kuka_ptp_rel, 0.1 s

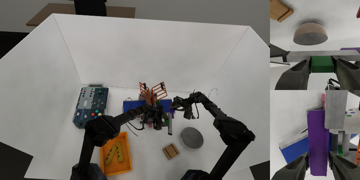R joints -3 20 11 40 60 159, 438 -199 165, 10 56 -82, 1 82 57, 31. L joints -40 24 7 -61 43 -81, 322 -145 177, -4 -74 -67, 99 -11 6, 32. Camera -73 63 980, 62 1 -78, 5 -100 3

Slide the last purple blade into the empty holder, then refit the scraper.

R: PTP_REL {A1 0.10, A2 -1.63, A3 2.65, A4 0.49, A5 -1.08, A6 -0.35}
R: GRIP(0.0)
L: PTP_REL {A1 -0.02, A2 -0.03, A3 -0.01, A4 -0.05, A5 0.15, A6 0.05}
L: GRIP(0.0)
